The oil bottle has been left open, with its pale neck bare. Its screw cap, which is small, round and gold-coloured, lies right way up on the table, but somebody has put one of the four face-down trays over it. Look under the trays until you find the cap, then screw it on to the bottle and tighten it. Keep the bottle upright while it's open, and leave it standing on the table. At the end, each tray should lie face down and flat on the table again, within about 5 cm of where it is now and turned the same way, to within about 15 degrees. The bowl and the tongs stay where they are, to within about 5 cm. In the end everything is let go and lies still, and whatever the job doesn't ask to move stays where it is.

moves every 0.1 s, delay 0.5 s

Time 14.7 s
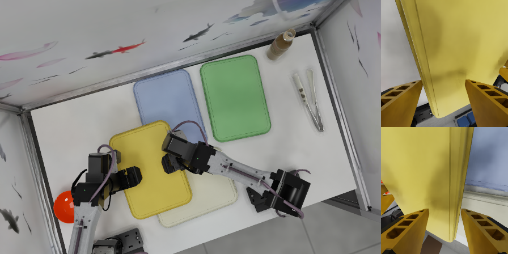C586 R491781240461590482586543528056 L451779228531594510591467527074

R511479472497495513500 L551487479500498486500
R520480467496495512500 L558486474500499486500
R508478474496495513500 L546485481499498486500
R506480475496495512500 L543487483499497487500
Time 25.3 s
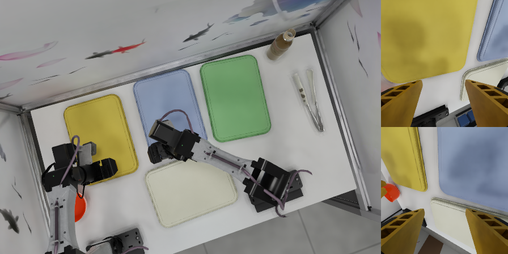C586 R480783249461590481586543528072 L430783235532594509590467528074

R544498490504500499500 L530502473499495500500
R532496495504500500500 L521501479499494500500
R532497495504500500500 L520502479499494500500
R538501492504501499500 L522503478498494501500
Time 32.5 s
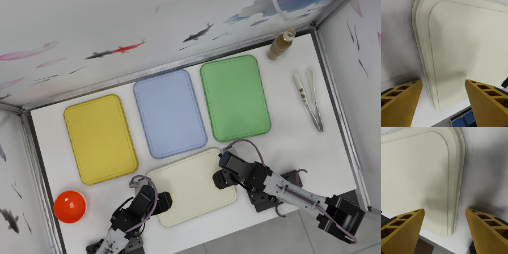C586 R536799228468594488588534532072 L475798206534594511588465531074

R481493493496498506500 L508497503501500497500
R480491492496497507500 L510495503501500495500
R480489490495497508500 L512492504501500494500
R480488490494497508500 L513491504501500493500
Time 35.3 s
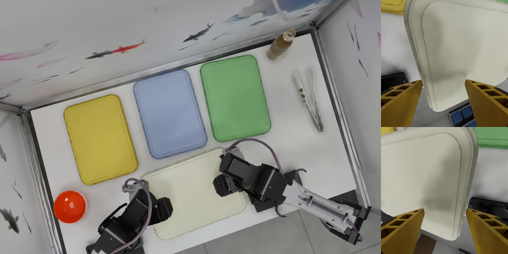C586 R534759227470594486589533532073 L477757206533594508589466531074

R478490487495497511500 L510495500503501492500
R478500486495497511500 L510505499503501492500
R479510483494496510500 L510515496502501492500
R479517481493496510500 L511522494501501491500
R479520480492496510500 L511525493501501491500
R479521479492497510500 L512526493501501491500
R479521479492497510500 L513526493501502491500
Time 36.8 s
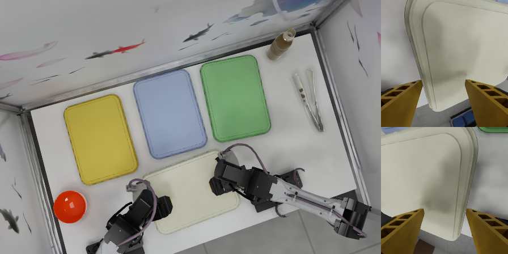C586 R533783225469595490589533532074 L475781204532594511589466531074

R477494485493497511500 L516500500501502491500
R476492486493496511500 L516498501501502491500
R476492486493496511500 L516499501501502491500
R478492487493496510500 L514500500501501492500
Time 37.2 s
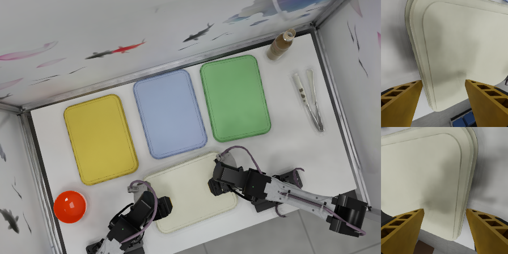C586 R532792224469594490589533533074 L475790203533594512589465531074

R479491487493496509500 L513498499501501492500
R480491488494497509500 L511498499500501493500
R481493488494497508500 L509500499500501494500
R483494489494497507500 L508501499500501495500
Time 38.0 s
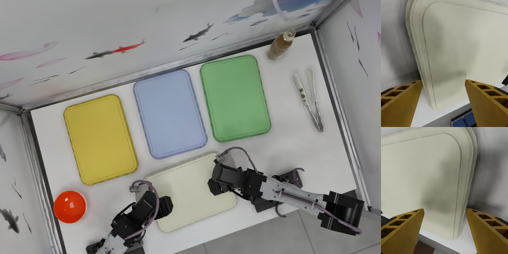C586 R532798223469595489589533532074 L475796202533594512589465531074

R483490489494497508500 L508496498500501494500
R483490489494497508500 L509496499500501494500
R483490489494497508500 L509496499500501494500
R483490489494497508500 L509496499500501494500
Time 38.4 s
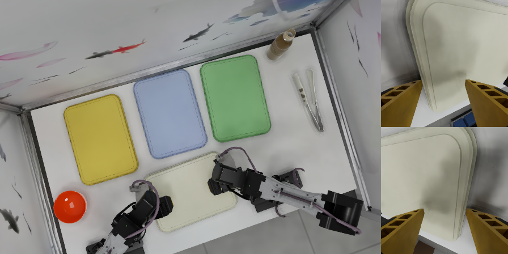C586 R532799223469595489589532532074 L475797202533594511589465531074

R483490489494497508500 L508496499500501494500
R488494490495498505500 L503500496499500497500
R493498492496498503500 L498504494498499500500
R498498495498499502500 L492504493499499501500
R504498498499500501500 L485504492499498502500
R504489499 L485494493499498503500
R504481498 L485486494499499503500
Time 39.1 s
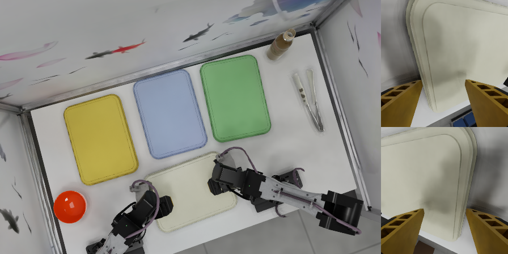C586 R532799223469595489589532532074 L475797202533594512589465531074

R491465513 L488470515
R476450529500500505500 L493454540504500500500
R467455538500498507500 L496460552505501500500
R469470537500496507500 L494478548504503501500
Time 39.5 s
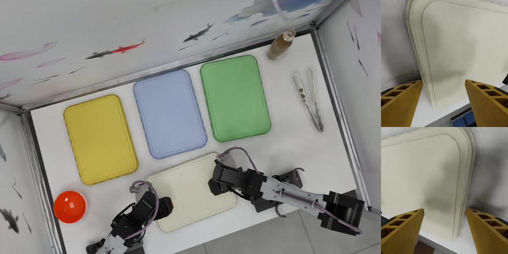C586 R534799223469595489589532532074 L475797201534594511588465531074

R475482534499495505500 L490491542501504502500
R480486523499495504500 L490495529501504502500
R478488525499496505500 L492495531501504501500
R477490529499497505500 L492496535501503501500
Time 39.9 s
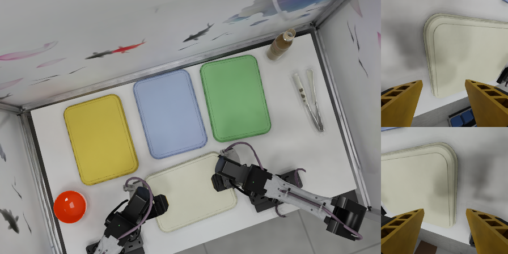C586 R534790229473596490592529527074 L472787206532594509588467534074

R474491536499498505500 L491498542501502502500
R476491529500497505500 L491498531501502502500
R475491530501497506500 L491498532501502502500
R474491533501498506500 L490497536
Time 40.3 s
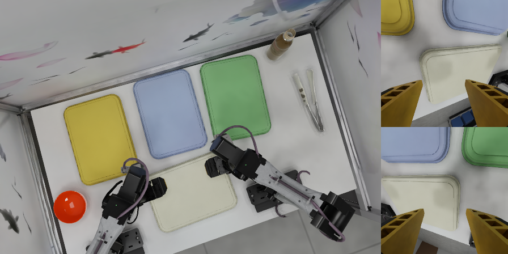C586 R529786240472595490591530528074 L471784220533594510588466532074

R473492539500499505500 L489498543501502502500
R476492531500498505500 L490499531
R476493531500498505500 L490499531
R476493533500498505500 L490498535
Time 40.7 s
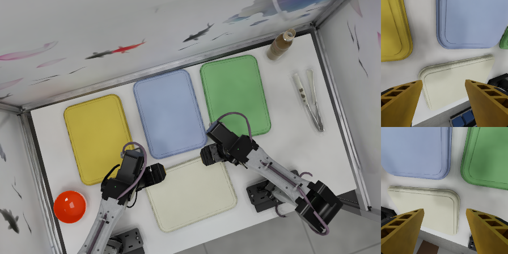C586 R526786249472595489592530527074 L470784232533594509589466531074

R474493539500499505500 L488499543500501502500
R479494530500499504500 L489500532
R478497529500499504500 L489502531
R477499532499499504500 L489503535499501501500
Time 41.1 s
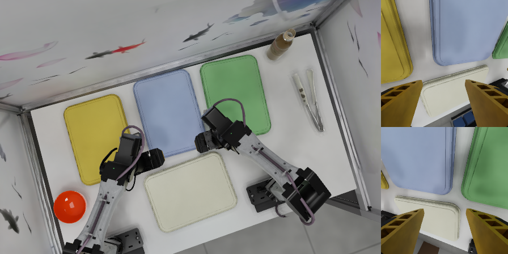C586 R521785260472595489592530527074 L469784244533594510589466529074

R476501537499500504500 L488505540
R480500530499500504500 L488505531
R481502525499499504500 L489506525500501502500
R482503521499499504500 L490507521
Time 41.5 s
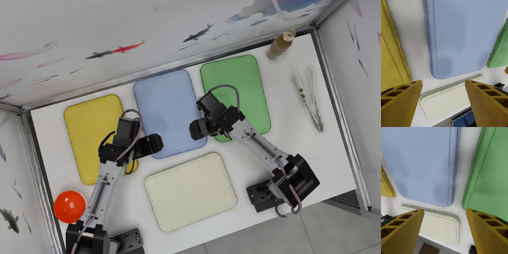C586 R516785270471595490591531526074 L468784256533594509590466528074

R482504520499499504500 L490509520
R484504517499500504500 L489509516
R485502515500500504500 L489507513
R486501513500499504500 L489506510
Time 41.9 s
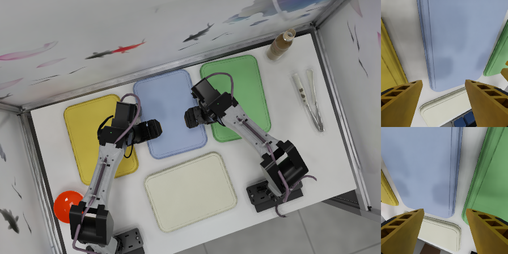C586 R512787280471595490592531525074 L466785268534594509590465527074

R486501513500499504500 L490505509
R486501513500499504500 L490505508
R487501512499500504500 L490505508
R487501512499500504500 L490506508
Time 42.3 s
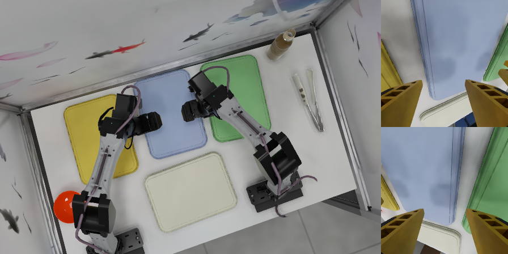C586 R510789285471595490592531525074 L466788275534594510590465525074

R488500510499500504500 L490505505
R489500507499499504500 L490504502
R490498505499499504500 L490502501
R490498504499499504500 L490502501
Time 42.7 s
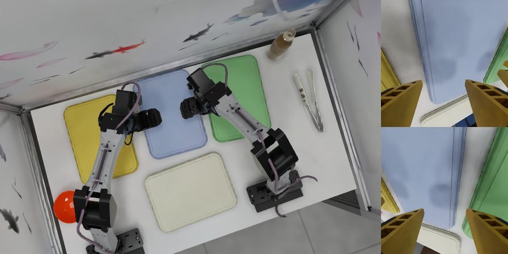C586 R508790288471595490592531525074 L466789278534594509590465525074

R490498504499500503500 L491502501
R490498504499500503500 L493503500
R490498504499500503500 L494502500
R490498504499500503500 L494502499
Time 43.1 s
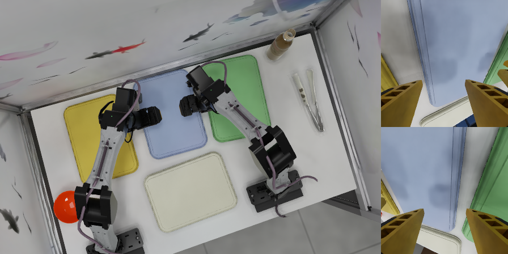C586 R508791290471595490592531525074 L466790279534594509590465525074

R490499504499500503500 L494502500
R490499504499500504500 L494502499
R490499504499500503500 L494502499
R490499504499500503500 L494502499
R490499504499500503500 L494502499
R490499504499500503500 L494502499
R490499504499500504500 L494502499
R492499502499500503500 L494502499
R494499501 L494502499
R495499502 L494502500
R495499501 L495502500
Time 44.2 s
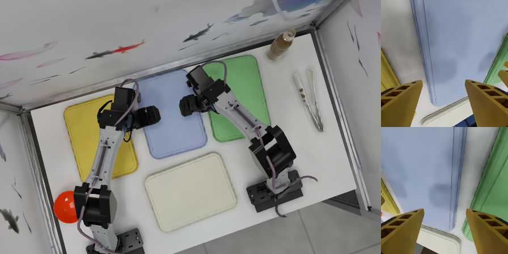C586 R507791290470595490592531525074 L465790280533594509590465526074

R495499501 L495502500
R495499501 L495502500
R495499501 L495502500
R496499501 L495502500
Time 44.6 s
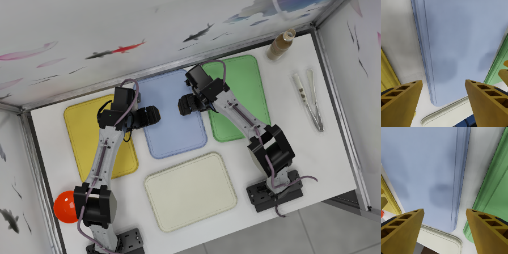C586 R506791291469595490591532525074 L465790280533594509590465526074

R496499501 L495502500
R496500500 L495502500
R497500500 L496502501
R497500500 L497501501
R497500500 L497501500
R497500500 L497501500
R498509499 L497510499500501501500
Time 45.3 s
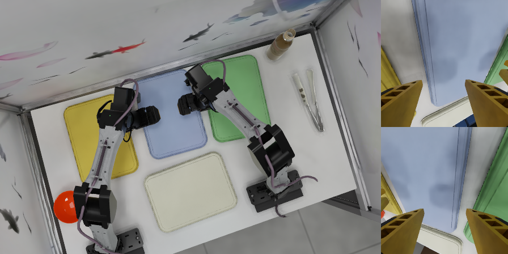C586 R506790291469594490591533525074 L464790280533594509590466526074

R499517499 L497519498
R501522496 L497525495
R505521491497500498500 L496524491497501502500
R507521490497500498500 L496523489496500502500
R506519491 L497520491497500501500
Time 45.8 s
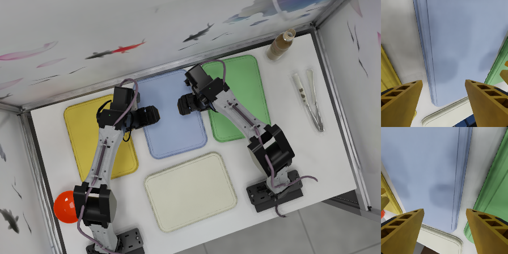C586 R506790291469594489591533525074 L464790280533594509590466526074

R506518491497501498500 L497520491
R506517491497501498500 L497520491497500501500
R506517492497501498500 L497520491497500501500
R506517491497501498500 L497519491497500501500
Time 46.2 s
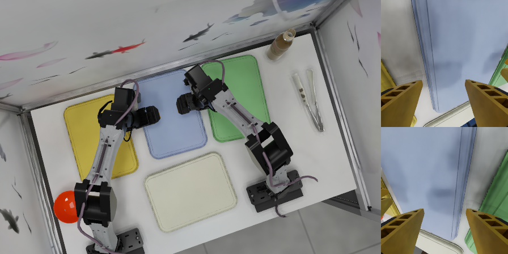C586 R504794292466594492590535526074 L464794280533594510590465525074

R506517491497501498500 L497519490497500501500
R506515491497501498500 L497519490497500501500
R507513491497501498500 L497519490497500502500
R507513490497500498500 L497519489497500502500
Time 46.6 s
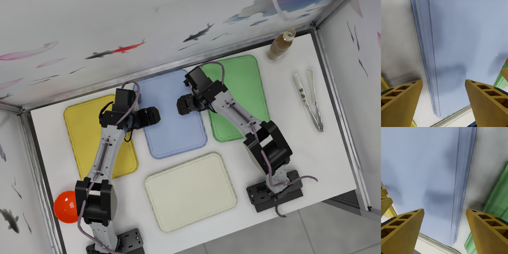C586 R505797292466594492590535526074 L464797280533594510591465524074

R507513490497500497500 L497519489496500502500
R507513490497500497500 L497519489496500502500
R507513490497500498500 L497519490496500502500
R507513491497500498500 L497519490496500502500
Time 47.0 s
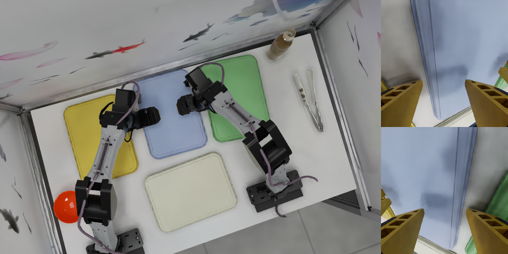C586 R504799292466594492590535525074 L464798280534594510590465524074

R507513490497500497500 L497519490496500502500
R507513490497500497500 L497519490496500502500
R499508489496499498500 L505514493495501500500
R491503488494499499500 L514509496494502499500
R486501486494498501500 L520507497495503497500
R482499485494497504500 L523505497497503495500
R481497483495496505500 L527502495498504493500
R480495484495496507500 L529500494498504492500
R477493483495496508500 L533498494499505490500
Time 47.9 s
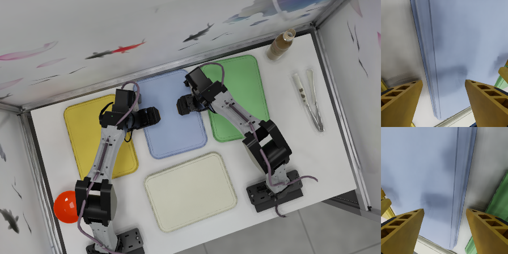C586 R504799292466594492590535525074 L464798280534594510590465524074

R475491481494495509500 L537496494499506489500
R474489482495495510500 L537494495500506489500
R473488483495495510500 L537492496500506489500
R473481483495495511500 L537485497501506488500
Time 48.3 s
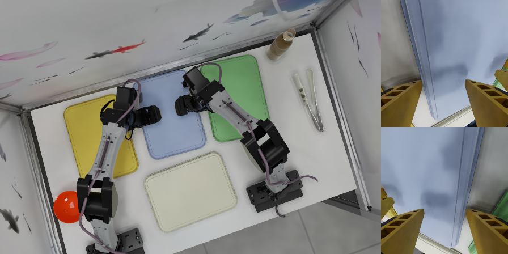C586 R503799291466593489590536525074 L465798281534594508590465525074

R472474483496495511500 L537478498502506488500
R472465484496495512500 L538467498502506488500
R471457485497495512500 L537458500503506488500
R471446486498495513500 L537448501504506488500
R471437487499495513500 L537441501505506488500
R474440480501495514500 L538445494506505488500
R475446474502495515500 L538451487507505488500
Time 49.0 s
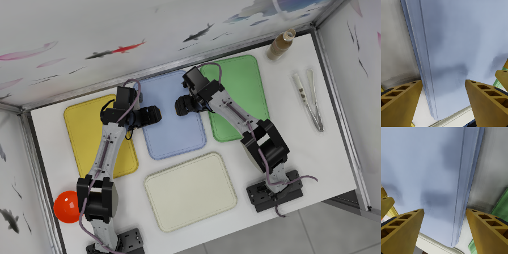C586 R503798291466593488590536524074 L465798281535594507590465525074

R480452460501495514500 L540453472506505488500
R485459446498494512500 L543455459504505488500
R485470453496494510500 L543462467504505488500
R487476453496494510500 L543468466504504488500
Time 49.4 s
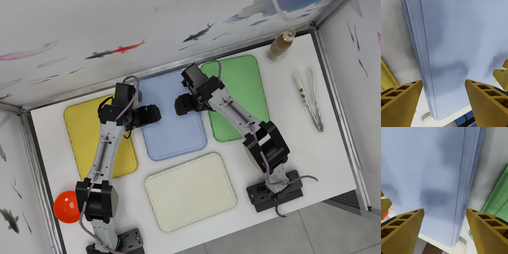C586 R503791290468593484591535522074 L465790280534594504590466526074

R489481447496494510500 L543473460504504487500
R491482441496494510500 L544474453502504487500
R490480442497494511500 L542473453503503488500
R491481444497495511500 L541474454504502488500
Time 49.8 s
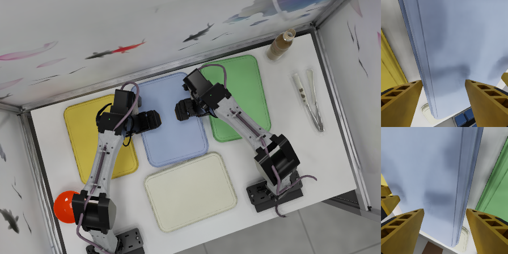C586 R504782285465593488590537524074 L466784275534594505591466525074

R492484442497494510500 L541477451503502487500
R493485441496494510500 L540478451502502487500
R493485441496495510500 L540479451502501487500
R494486443496495510500 L539479452502501487500
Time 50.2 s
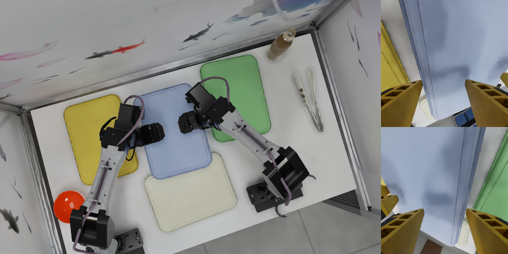C586 R507780273466593487590536525074 L469781263533594506591467525074

R494486443496495510500 L538480452502501487500
R494486444496495510500 L537481452502501487500
R495487445495496510500 L537481453502500487500
R495487445495496510500 L536482453502500488500
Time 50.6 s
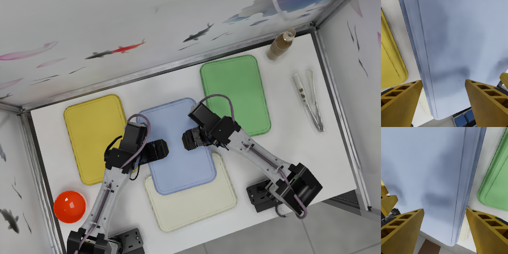C586 R510779261467594487590535527074 L472780250532594507591467526074

R495487445495496510500 L535483453502499488500
R495487446495497510500 L534483454502499487500
R495488449495498511500 L533485457502499487500
R494489453496498510500 L531486462502499487500
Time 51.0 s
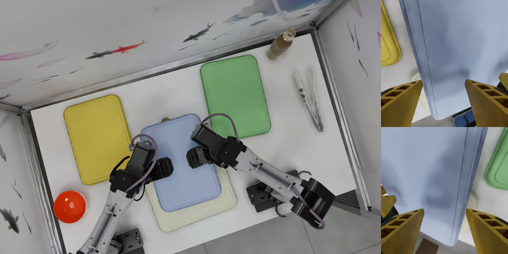C586 R514779245469594487589534530074 L477780234531595508591468528074

R493489459495499510500 L530487467502499487500
R491489465495499510500 L528487473502498487500
R489488474496499510500 L525486483502499487500
R487491478496499511500 L524488488502499488500
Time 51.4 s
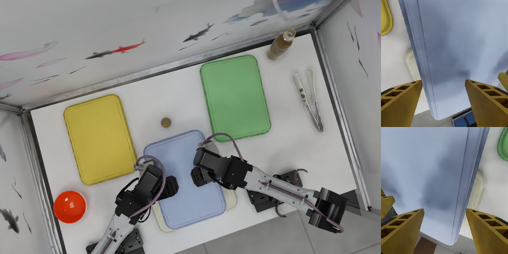C586 R518779231470594487589533532074 L481779219529595509591469529074

R487493481496499511500 L523490490502500488500
R487493481496499511500 L523491490503500487500
R486491482496498511500 L523490492503500487500
R486491482496498511500 L522489493503500488500
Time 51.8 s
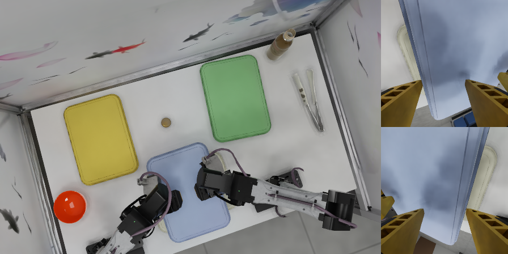C586 R521780220470595487589532533074 L483780208529595510590469530074

R486491483497498511500 L522489494503500488500
R486491483497498511500 L522490494503500487500
R485489485497498511500 L522488495504500487500
R484487487496498512500 L521486498504501488500
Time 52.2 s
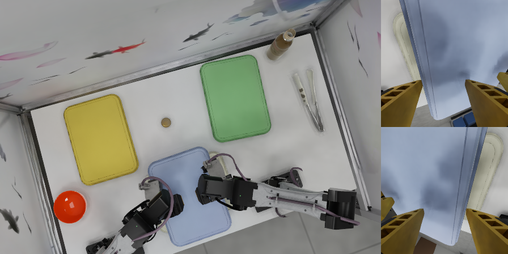C586 R521782217470595487589532532074 L484782205529595510590469531074

R483485489496498512500 L520484500504501488500
R483485490497498512500 L520484501504501488500
R483485490497498512500 L520484501504501488500
R483484490497497512500 L520484501504501488500
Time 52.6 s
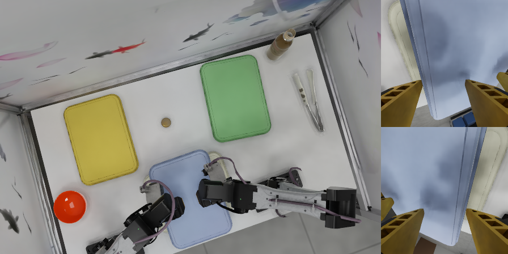C586 R522784215471595487589532532074 L485784203529595509590469532074

R484484490497497512500 L520484501504501488500
R483484490497497512500 L520484501504501488500
R483484490497497512500 L520484501504501488500
R483488490496497511500 L520487502504501488500
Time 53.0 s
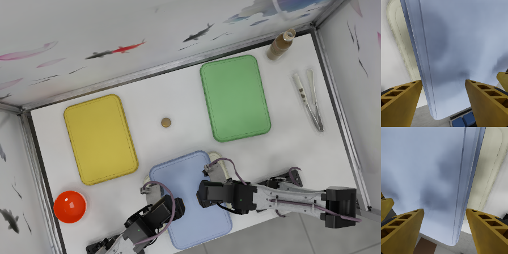C586 R522785214471595487589532531074 L485784202529595510590469532074

R483491490496497512500 L520491502504501488500
R482496490496497512500 L520495502504502488500
R482499490496497511500 L521498502504502488500
R482500490496497511500 L521500502503502488500
R482501490496497510500 L521500502503501488500
R482499490496497510500 L522498502503501489500
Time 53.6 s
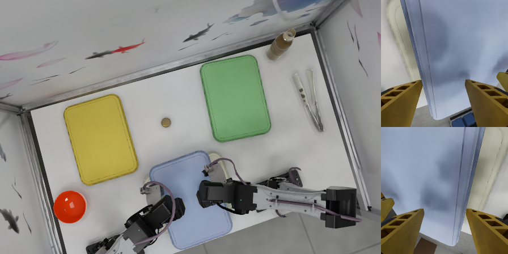C586 R522785214471595488590532531074 L485785202529595510590469532074

R482497490496497510500 L522497502502501489500
R486500491497497509500 L518500501502501491500
R490503492498498507500 L514503499501501492500
R494503494499498505500 L509503497500501495500
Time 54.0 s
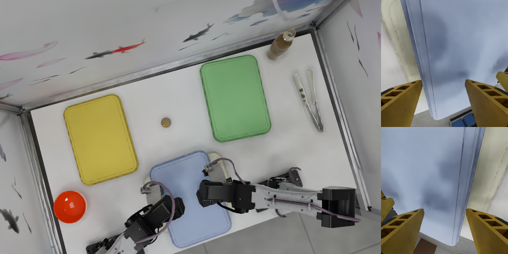C586 R522789215469594488589533531074 L485789202530595511589468532074

R499503496499499502500 L504504495500500497500
R504501499500499502500 L498502494500499498500
R510500501501499501500 L492501492
R511491502 L491490492
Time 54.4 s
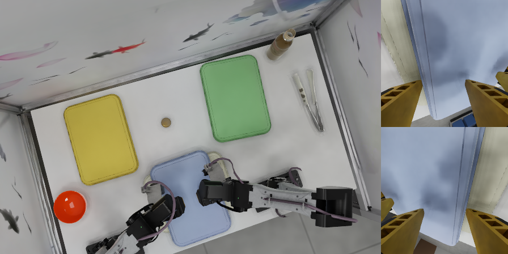C586 R522793215470594488589533531074 L485793202530595511589468532074

R511482502 L492481493
R512475511504501501511 L494478501501501500485
R508466521507502503511 L501475513504503499485
R508463528510503504506 L504473520506504499493
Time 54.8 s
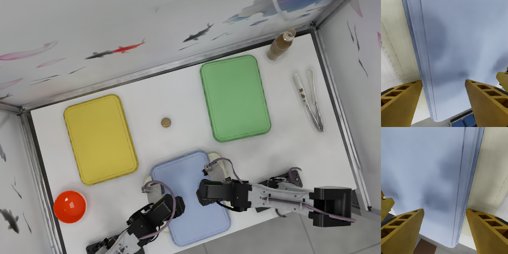C586 R522794214469594488589533531074 L485794202530595511589468532074

R504473522509501504500 L502481514505504499500
R508481528512501503500 L500486515504505501514
R515485535514503501500 L498489517504506502514
R520483542517504501500 L499487522505507502507
